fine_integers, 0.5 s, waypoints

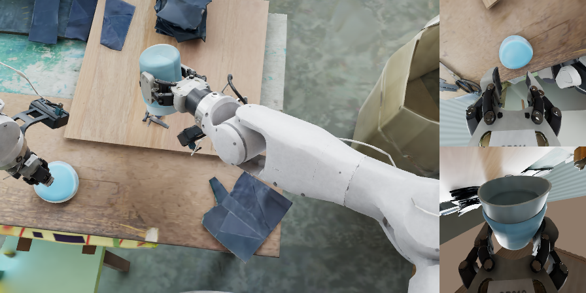R 577 183 137, 59 73 -36, -64 69 35, 87. L 363 401 83, 0 0 -100, -43 -90 0, 52. Camera 154 23 930, 34 3 -94, 10 -99 0
57723,18286,13683,-5108,19652,8287,8672,36329,40101,8272,30603,-6903,0,5153

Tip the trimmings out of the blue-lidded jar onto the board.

57910,13821,13969,2842,21585,13976,6579,36338,40102,8266,30604,-6900,8,5050
